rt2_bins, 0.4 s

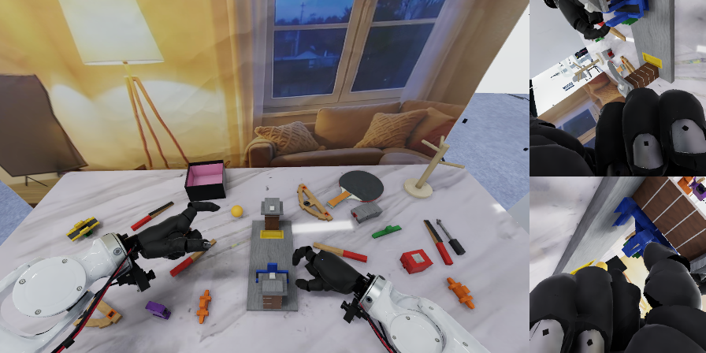R 399 -83 68, -8 87 -48, -100 -5 7, 34, tips -59 -109 191, -48 -152 203, -50 -116 104, -25 -109 113, -14 -106 107. L 419 117 189, -6 -97 -24, 95 2 -32, 95, tips -61 82 210, -48 201 215, -23 116 122, -2 109 119, 11 106 112. Camera 164 -9 619, 72 1 -69, 0 -100 -2

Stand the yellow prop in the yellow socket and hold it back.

0 128 123 130 128 128 128 156 128 128 128 128 128 128 128 128 128 128 128 128 128 128 128 128 128 128 128 128 128 0 128 128 128 128 128 128 128 128 128 128 128 128 128 128 128
